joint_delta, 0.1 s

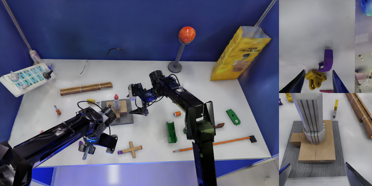R joints 17 135 108 -47 -50 -74, 447 -39 50, -7 78 -62, 100 9 0, 87. L joints -41 101 72 -63 -13 65, 260 133 66, 8 18 -98, -96 26 -3, 41. Camera -2 9 853, 54 -10 -84, -6 -99 8

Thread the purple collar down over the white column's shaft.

R501501503495498500501 L442515503449428471501
